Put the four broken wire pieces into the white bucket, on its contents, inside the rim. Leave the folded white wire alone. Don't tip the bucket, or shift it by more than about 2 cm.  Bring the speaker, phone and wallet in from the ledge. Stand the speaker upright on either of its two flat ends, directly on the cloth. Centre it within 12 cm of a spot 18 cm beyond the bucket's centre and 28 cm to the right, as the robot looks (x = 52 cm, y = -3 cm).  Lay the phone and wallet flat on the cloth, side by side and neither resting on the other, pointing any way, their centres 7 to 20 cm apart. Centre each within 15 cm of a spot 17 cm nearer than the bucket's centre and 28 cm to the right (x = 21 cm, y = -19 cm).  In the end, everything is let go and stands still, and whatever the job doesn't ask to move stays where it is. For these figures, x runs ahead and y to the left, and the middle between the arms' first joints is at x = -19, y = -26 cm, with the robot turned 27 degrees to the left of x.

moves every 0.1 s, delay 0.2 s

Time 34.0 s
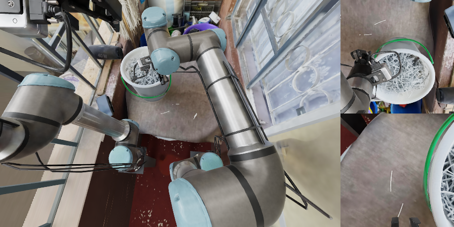C567 R489641354500600500461500592014 L460550330500588547400498505088

R533512410500502500500
R528517419499502500500
R525520427
R519518442
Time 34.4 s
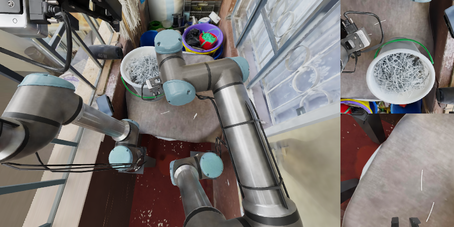C567 R498641332500600500463500593014 L460550330500588547400498505088

R513514460
R507509476
R504505487
R502503494
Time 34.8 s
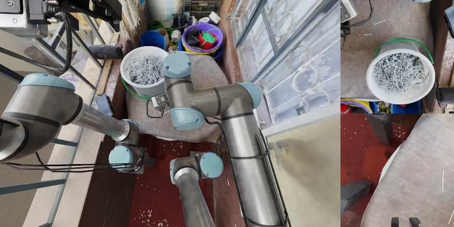C567 R504646316500600500464500593014 L460550330500588547400498505088

R501502497
R500501498
hold
hold
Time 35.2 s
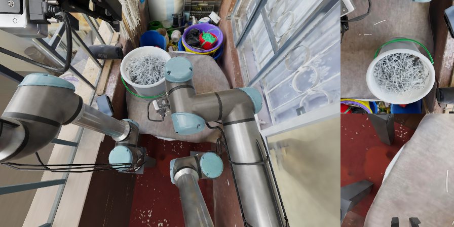C567 R505646313500600500464500593014 L460550330500588547400498505088

R499503503
R496511512
R492523527
R487538543500501500500
R481554557
R476571567
R472587571
